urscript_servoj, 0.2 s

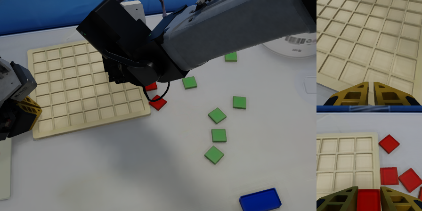R joints 43 115 68 -7 30 35, 400 30 36, 71 -2 -71, -4 -100 -1, 23. L joints 20 113 59 -37 52 93, 341 219 19, 27 -73 -63, -95 -32 -3, 4. Camera -40 95 546, 53 -15 -84, -27 -96 0
servoj([0.7436, 2.0152, 1.1816, -0.1181, 0.5238, 0.6185]) # right
rq_move(194) # right
servoj([0.3542, 1.9654, 1.0339, -0.6493, 0.9012, 1.6195]) # left
rq_move(244) # left

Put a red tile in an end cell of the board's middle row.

servoj([0.7583, 2.0084, 1.1846, -0.1172, 0.5341, 0.6211]) # right
rq_move(254) # right
servoj([0.3552, 1.9725, 1.0128, -0.6557, 0.8496, 1.6059]) # left
